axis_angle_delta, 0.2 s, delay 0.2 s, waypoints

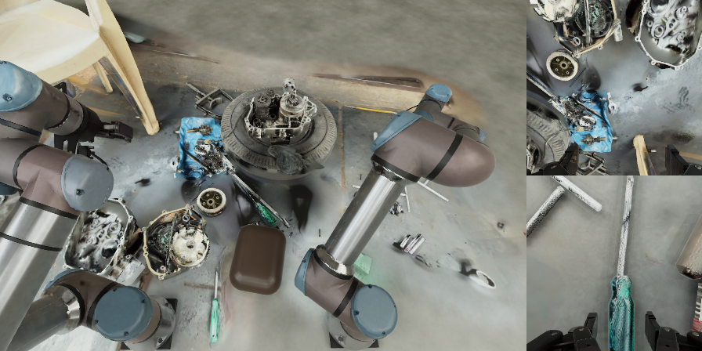R 663 -641 41, 0 0 -100, 6 100 0, 52. L 373 356 428, 46 -2 -89, 1 100 -1, 88. Camera -112 -13 980, 56 -2 -83, -1 -100 2

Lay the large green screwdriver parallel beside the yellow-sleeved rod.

right position: 0.0 0.1 -1.8; rotation: 0.35 0.42 0.84 0.3; gripper: 5.2
